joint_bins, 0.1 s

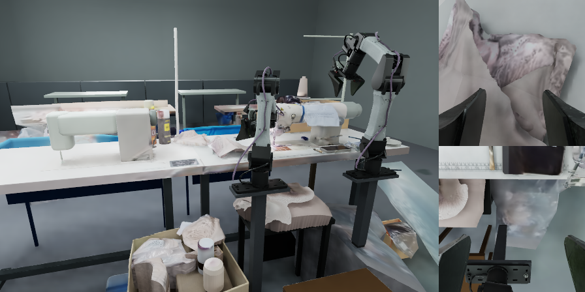R joints -11 85 111 -87 -5 -11, 275 -294 318, 49 0 -87, 2 -100 1, 87. L joints -29 110 63 0 -62 -37, 434 172 84, 70 62 -35, 62 -77 -11, 52. Camera -827 626 438, 92 -25 -29, -26 -97 0

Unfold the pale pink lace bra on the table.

128 128 128 128 128 128 255 128 128 128 127 128 128 153
